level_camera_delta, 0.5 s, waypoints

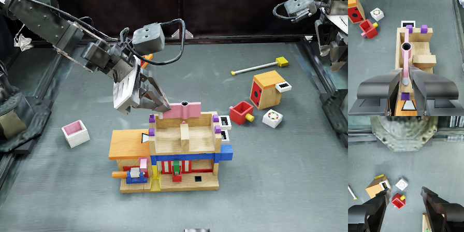R 324 376 556, 0 100 1, -2 1 -100, 50. L -30 405 450, 72 70 3, 4 0 -100, 6. Camera 586, -2 70 72, 100 3 0

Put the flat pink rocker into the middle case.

R500500500500500500501 L498506500500500501494
